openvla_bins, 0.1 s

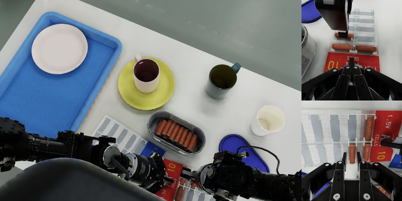R 134 229 947, -12 25 96, -94 -33 -3, 24. L 52 233 959, 69 38 62, -23 92 -32, 0. Camera 1000, 0 -33 -95

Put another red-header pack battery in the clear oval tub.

127 128 129 128 128 127 70 128 128 128 128 128 128 0
